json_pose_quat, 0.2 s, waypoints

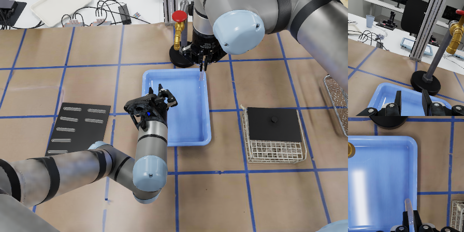R 592 -96 242, 0 0 -100, 3 -100 0, 10. L 543 53 194, 94 1 -35, 12 -95 30, 31. Camera 176 -17 806, 41 2 -91, -2 -100 -3
{"right": {"position": [0.592, -0.096, 0.242], "rotation": [0.002, 1.000, 0.013, 0.001], "gripper": 0.010}, "left": {"position": [0.543, 0.053, 0.194], "rotation": [0.090, 0.811, 0.136, 0.562], "gripper": 0.031}}

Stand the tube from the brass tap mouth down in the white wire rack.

{"right": {"position": [0.546, -0.175, 0.239], "rotation": [0.002, 0.989, 0.150, 0.001], "gripper": 0.000}, "left": {"position": [0.532, 0.130, 0.172], "rotation": [0.126, 0.860, 0.281, 0.407], "gripper": 0.030}}
